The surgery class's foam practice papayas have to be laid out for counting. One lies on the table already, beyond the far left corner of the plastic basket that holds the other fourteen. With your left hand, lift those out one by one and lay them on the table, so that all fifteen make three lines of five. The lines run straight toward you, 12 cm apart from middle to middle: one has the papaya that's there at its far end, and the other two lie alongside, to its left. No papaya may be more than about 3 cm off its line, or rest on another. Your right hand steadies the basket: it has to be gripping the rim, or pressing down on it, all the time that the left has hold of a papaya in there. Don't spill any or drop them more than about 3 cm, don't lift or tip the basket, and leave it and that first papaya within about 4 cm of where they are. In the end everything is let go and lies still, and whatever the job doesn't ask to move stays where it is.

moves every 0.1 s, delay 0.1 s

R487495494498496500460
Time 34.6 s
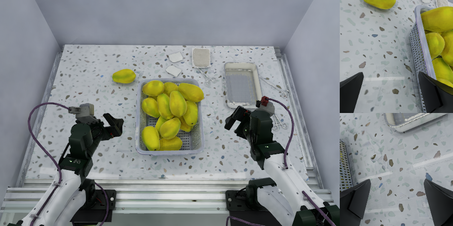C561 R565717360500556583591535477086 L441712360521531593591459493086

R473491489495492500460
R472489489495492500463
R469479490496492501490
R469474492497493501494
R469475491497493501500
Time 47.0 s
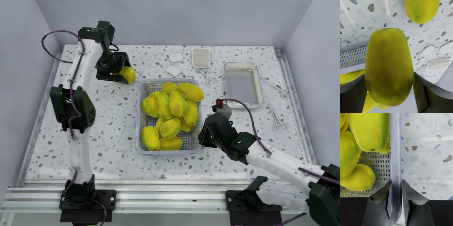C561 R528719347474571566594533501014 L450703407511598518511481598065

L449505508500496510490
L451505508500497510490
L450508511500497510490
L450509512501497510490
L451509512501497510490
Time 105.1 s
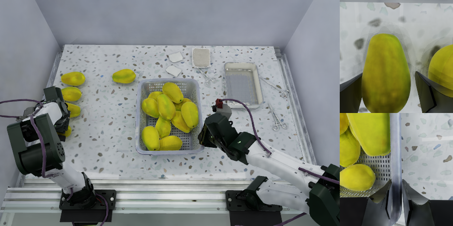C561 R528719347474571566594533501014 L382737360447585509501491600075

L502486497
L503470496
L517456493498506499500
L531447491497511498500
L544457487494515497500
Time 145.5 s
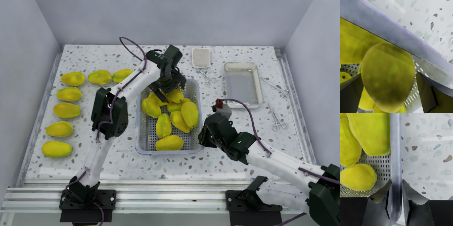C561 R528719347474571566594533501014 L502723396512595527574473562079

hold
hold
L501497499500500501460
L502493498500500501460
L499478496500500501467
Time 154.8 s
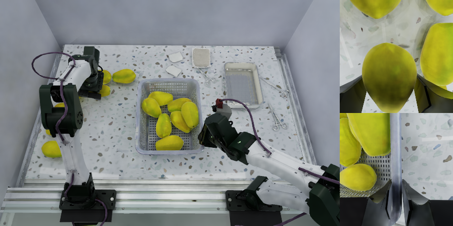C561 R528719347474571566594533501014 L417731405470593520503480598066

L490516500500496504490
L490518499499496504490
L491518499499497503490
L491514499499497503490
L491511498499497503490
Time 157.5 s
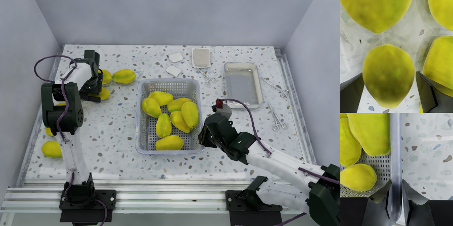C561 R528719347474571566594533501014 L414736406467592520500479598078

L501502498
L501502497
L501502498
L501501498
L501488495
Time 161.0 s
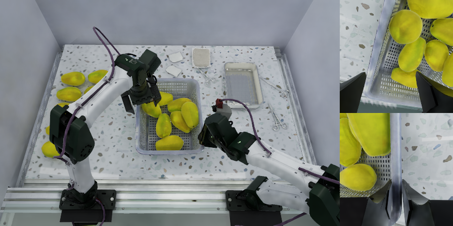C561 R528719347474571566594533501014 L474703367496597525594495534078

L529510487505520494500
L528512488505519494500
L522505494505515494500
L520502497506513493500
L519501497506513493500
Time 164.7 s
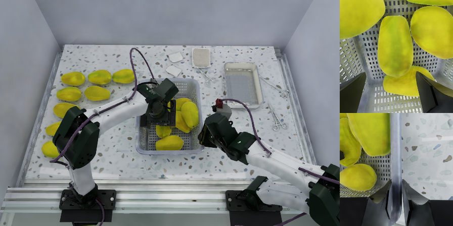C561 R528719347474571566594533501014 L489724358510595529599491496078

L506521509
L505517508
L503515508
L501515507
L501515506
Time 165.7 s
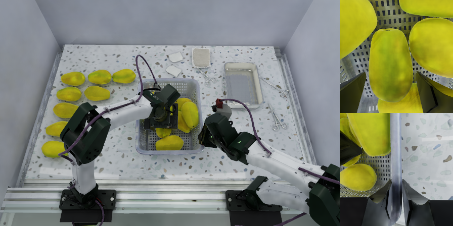C561 R528719347474571566594533501014 L491732361512595530599489496078

L498506503
L497507503
L497507502
L498506502
L498504501
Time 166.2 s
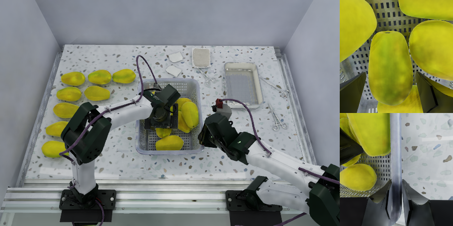C561 R528719347474571566594533501014 L491733361511595531599490496078

L499501501
hold
hold
hold
hold
L500499500500500499460
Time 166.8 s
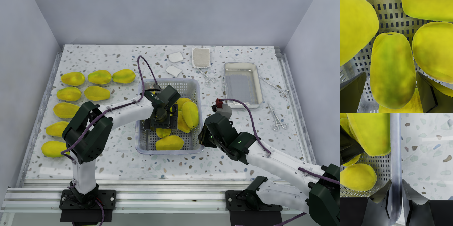C561 R528719347474571566594533501014 L491734361510595531599491496078

L500499500500500499460
L500499500500500500468
L501499499500500500472
L501499499500500500472
L500499500500500500472
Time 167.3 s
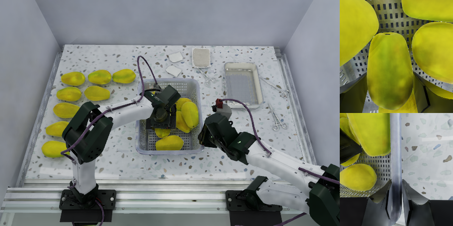C561 R528719347474571566594533501014 L491734361510594531599491496064

L499485499
L498470497
L497451495500507501490
L496433494500513501490
L492422496501520501490
L485420493500525501490
L469434493499528503490
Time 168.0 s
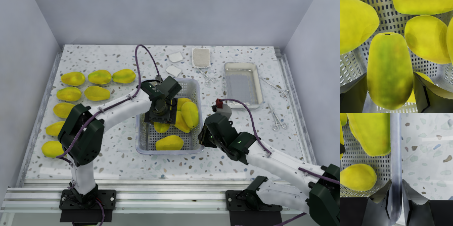C561 R528719347474571566594533501014 L490716362512594532598493482064

L455446494497529505490
L445464499497528505490
L445473503498527504490
L456480502499524501490
L460485501499525500490
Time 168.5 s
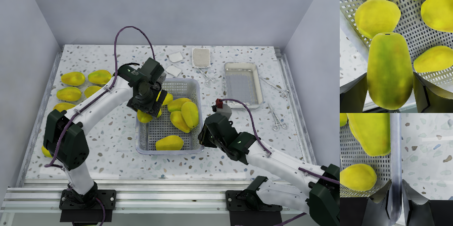C561 R528719347474571566594533501014 L474705364514595527591499458064

L460490501499525500490
L462494500499523500490
L460496502499523500490
L460497502500524499490
L465497502500523498490
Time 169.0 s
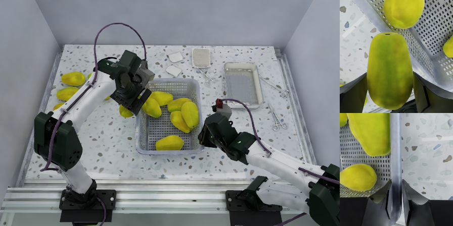C561 R528719347474571566594533501014 L457704369517596522577502436064

L463499502501524497490
L464500503501525497490
L468500502501524497490
L467502503502524497490
L467506503502525496490
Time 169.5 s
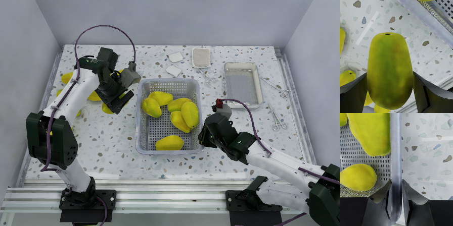C561 R528719347474571566594533501014 L441707373519596519560504420064

L471508502501523496490
L469510504501523496490
L470513506501524496490
L474516504500523495490
L473523505499524495490
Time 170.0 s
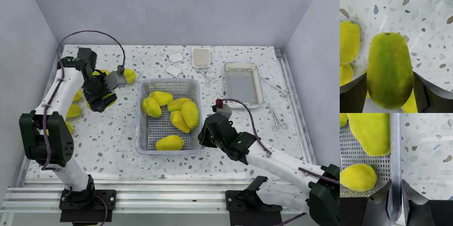C561 R528719347474571566594533501014 L426710377523596518540507408064

L475527505500525495490
L480526504500523494490
L484532505501523494490
L489532507502522493490
L492532508503521493490
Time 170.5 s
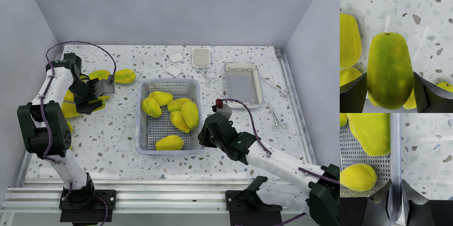C561 R528719347474571566594533501014 L415720379526596511516506402064

L498523506503515493490
L501520504503511494490
L504516503503508494490
L505517503502506493490
L505517502500504493490
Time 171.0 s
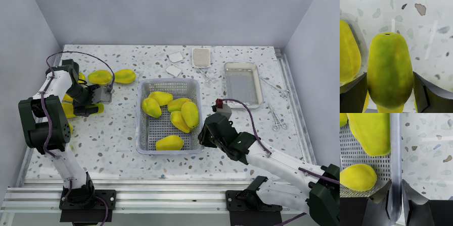C561 R528719347474571566594533501014 L413728381528596509501509400064

L505514501500503493490
L505512500499501494490
L506511498499501494490
L506512498499500494490
L506513497498500493490
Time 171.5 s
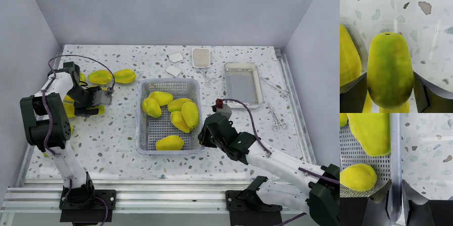C561 R528719347474571566594533501014 L412732382528595509498510401064

L506512497498499493490
L506508498498499493490
L506505497499499494490
L506504496499499494490
L506503496498499494490
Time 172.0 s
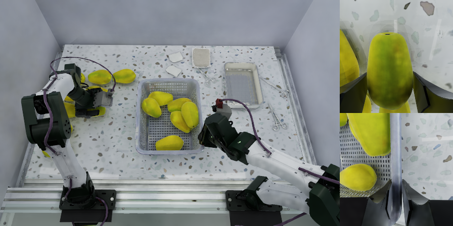C561 R528719347474571566594533501014 L412735383528595509498510401064

L506502496498499494490
L505501496498499494490
L504501496498499495490
L503500496498499497490
L502500497
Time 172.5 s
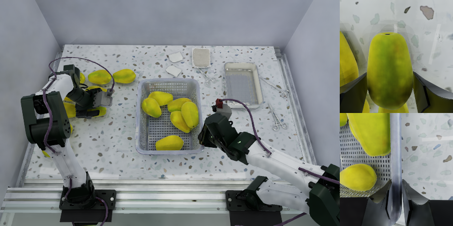C561 R528719347474571566594533501014 L413735383533594510500511401064

L502500498
hold
hold
hold
hold
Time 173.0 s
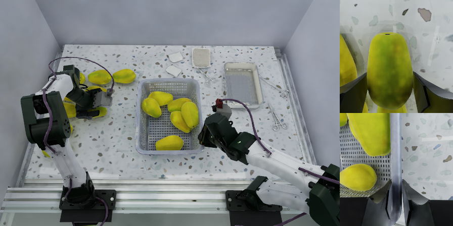C561 R528719347474571566594533501014 L414735382534594509500509400064

hold
L500499501500500501514
L500499501500500500513
L500499501500500500512
hold
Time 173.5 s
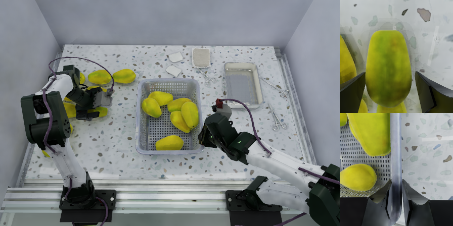C561 R528719347474571566594533501014 L414736382534594508500509400076

hold
L500499502
hold
hold
hold
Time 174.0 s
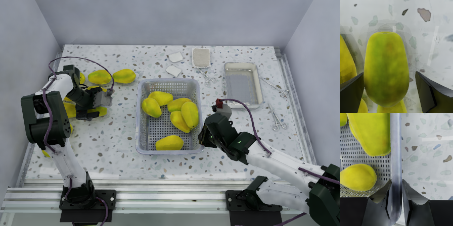C561 R528719347474571566594533501014 L414735382534594509500509400076

L501485499
L502470497
L512457494499493500500
L521450491498485499500
L532451488498478499509
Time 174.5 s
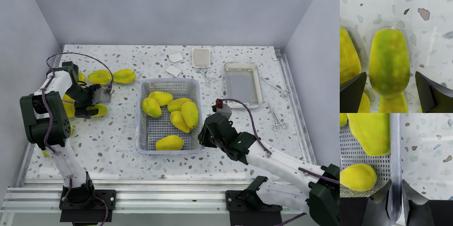C561 R528719347474571566594533501014 L415729382534594508504507400076

L539455488497475498509
L529467490498478498507
L528474491497476498500
L530477492497474498500
L524479495498477499500
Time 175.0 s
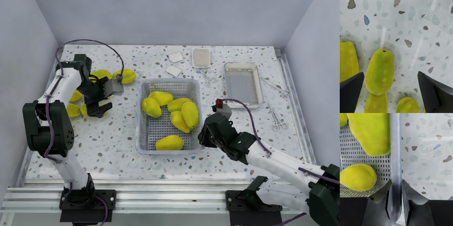C561 R528719347474571566594533501014 L429719377535593509527500404084

L529475496500477499500
L531474497500475499500
L524476500502477500500
L526474501502475499500
L530473502503474499500
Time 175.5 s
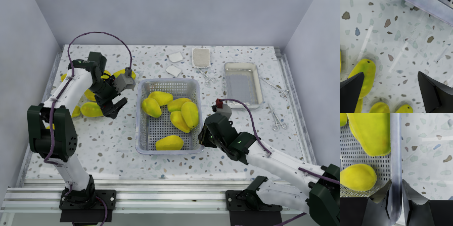C561 R528719347474571566594533501014 L442714373534593510548492413084

L525476504504478499500
L529474504504476498500
L531474505504474497500
L525476507505477498500
L529475508506476497500
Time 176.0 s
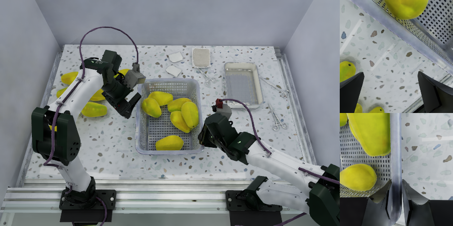C561 R528719347474571566594533501014 L455710370532594512568486428084

L534476506506475497500
L528477508507478497500
L533477508507476496500
L534477509506474495500
L528479511507476495500
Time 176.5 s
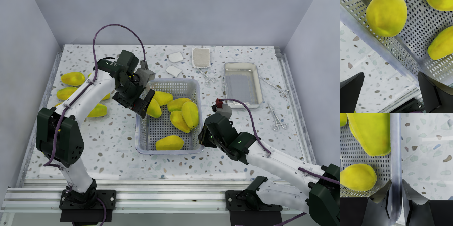C561 R528719347474571566594533501014 L467707367530594516582483445084

L533480511507475494500
L537484510506474494500
L532485511506477494500
L537485512506476493500
L539489512505474493500
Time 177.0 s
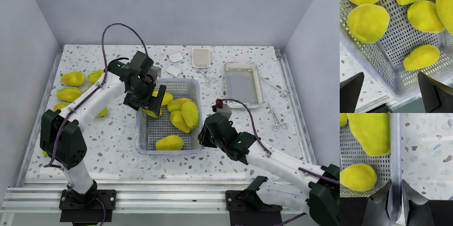C561 R528719347474571566594533501014 L480702364531593521591478465084

L532492513505477494500
L536493513504476494500
L540492512504475493500
L535491514505478493500
L536491512505477493500
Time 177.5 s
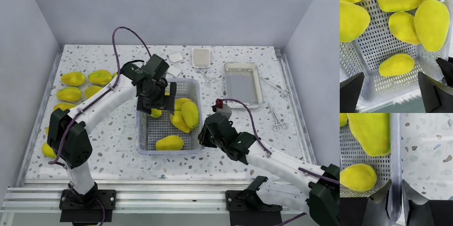C561 R528719347474571566594533501014 L494701363530592525595472489084

L534491512505477493500
L534490514505477492500
L524492516506482494500
L521492514506484494500
L519492515506486495500
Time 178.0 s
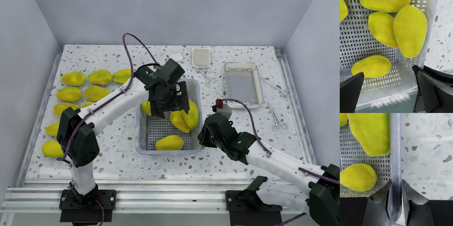C561 R528719347474571566594533501014 L504701361529592528594468507084

L520491515507487495500
L519492515507488495500
L516493513507490496500
L514493514507490496500
L514491516507491496500
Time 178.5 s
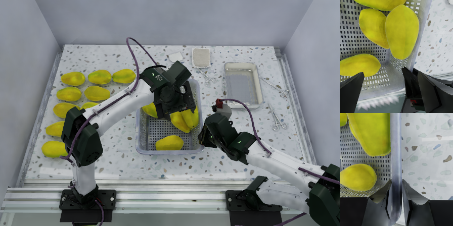C561 R528719347474571566594533501014 L509701360528591530592466518084

L514492515507491496500
L513492515507492497500
L509494513507494498500
L507494514507495498500
L503494514507496498500
